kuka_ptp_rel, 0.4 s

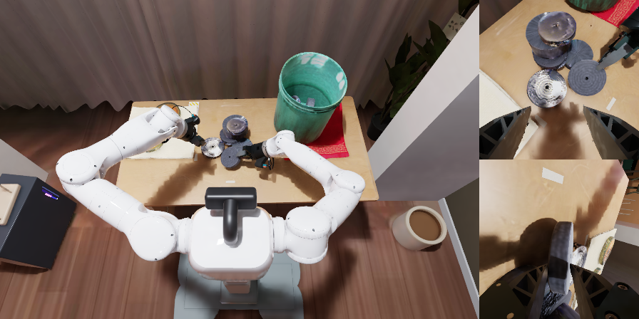R joints -37 -48 13 -80 -57 -42 4, 458 -12 64, 13 78 -61, -13 63 77, 23. L joints -23 -33 33 -103 -89 46 -12, 471 154 201, 30 -36 -88, -77 -64 0, 58. Camera -191 -34 1238, 47 1 -88, 0 -100 -2

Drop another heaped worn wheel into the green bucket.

R: PTP_REL {A1 4.35, A2 9.94, A3 4.63, A4 -10.98, A5 14.30, A6 1.02, A7 10.95}
R: GRIP(0.0)
L: GRIP(58.4)
